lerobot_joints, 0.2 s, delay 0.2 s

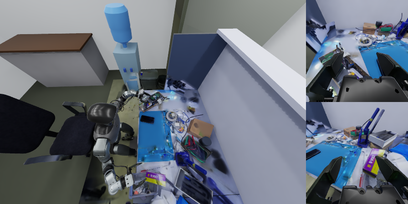R joints -10 -20 -59 -35 6 53 79, 243 -275 165, 89 38 -25, 38 -92 -4, 82. L joints -2 41 53 -28 -36 54 -42, 276 300 161, 93 -25 -28, -25 -97 2, 82. Camera 312 -196 892, 1 53 -85, 100 -1 0
{"right_j1.pos": -9.7, "right_j2.pos": -20.1, "right_j3.pos": -58.7, "right_j4.pos": -35.2, "right_j5.pos": 6.0, "right_j6.pos": 53.0, "right_j7.pos": 79.1, "right_grip.pos": 100, "left_j1.pos": -1.6, "left_j2.pos": 41.5, "left_j3.pos": 52.7, "left_j4.pos": -27.6, "left_j5.pos": -36.1, "left_j6.pos": 54.5, "left_j7.pos": -42.0, "left_grip.pos": 100}

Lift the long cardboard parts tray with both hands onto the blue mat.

{"right_j1.pos": -9.7, "right_j2.pos": -20.1, "right_j3.pos": -58.7, "right_j4.pos": -35.2, "right_j5.pos": 6.0, "right_j6.pos": 53.0, "right_j7.pos": 79.1, "right_grip.pos": 100, "left_j1.pos": 0.2, "left_j2.pos": 50.7, "left_j3.pos": 46.0, "left_j4.pos": -22.5, "left_j5.pos": -56.0, "left_j6.pos": 53.0, "left_j7.pos": -16.2, "left_grip.pos": 100}
